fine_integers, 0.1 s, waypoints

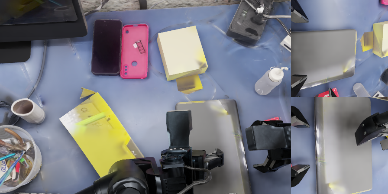R 243 -278 30, 0 35 -94, 100 -1 0, 81. L 242 -125 45, 35 -35 -87, -13 -94 33, 102. Camera 153 4 860, 28 -2 -96, -7 -100 0
24345,-27827,3011,-20354,-20181,-3639,8090,24205,-12458,4545,27370,-966,5271,10152

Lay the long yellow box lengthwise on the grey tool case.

24313,-27994,3497,-20377,-20275,-3601,8030,24343,-12421,5059,27355,-997,5308,8967
